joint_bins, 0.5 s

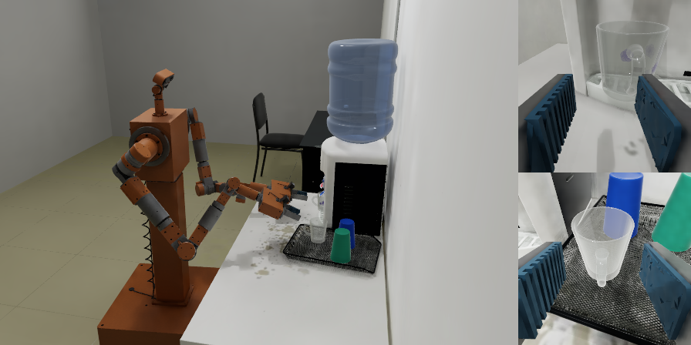R joints 135 -74 -120 -107 6 80 31, 608 -213 123, 90 6 -42, 7 -100 0, 46. L joints -103 -106 143 -83 70 64 -69, 636 77 83, 98 9 -19, 9 -100 0, 36. Torso joints 0. Base. Camera 640 -1914 922, -10 93 -34, 99 11 0

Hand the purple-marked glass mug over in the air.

128 128 128 128 128 128 128 133 127 121 131 138 138 127 120 103 128 128 128 128
